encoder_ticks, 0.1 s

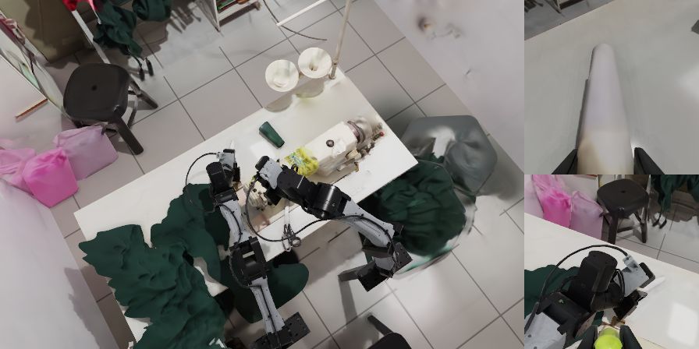R joints 34 115 145 -63 8 6, 439 34 405, 77 34 -54, 40 -92 0, 12. L joints -11 152 122 -10 24 14, 647 36 36, 62 -54 -57, -62 -78 7, 28. Camera 153 208 1535, 24 -16 -96, -54 -84 0
2432,3351,3695,1329,2142,2111,12,1926,3772,3440,1940,2326,2205,28

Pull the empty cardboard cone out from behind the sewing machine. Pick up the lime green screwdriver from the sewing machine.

2431,3357,3702,1319,2141,2113,1,1930,3745,3432,1936,2335,2211,18
